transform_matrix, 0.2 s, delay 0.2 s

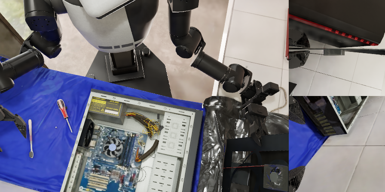R 379 -456 236, 76 29 -58, 35 -94 0, 92. L 532 465 229, 92 -25 30, -33 -90 29, 5. Camera 579 4 1202, -31 5 -95, 18 98 0
right matrix: 0.543 0.353 0.762 0.379 0.208 -0.936 0.285 -0.456 0.813 0.003 -0.582 0.236; gripper: 0.092
left matrix: -0.197 -0.335 0.921 0.532 0.369 -0.896 -0.247 0.465 0.908 0.291 0.300 0.229; gripper: 0.005

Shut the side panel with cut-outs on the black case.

left matrix: -0.210 -0.360 0.909 0.508 0.100 -0.933 -0.346 0.400 0.973 0.019 0.232 0.278; gripper: 0.000
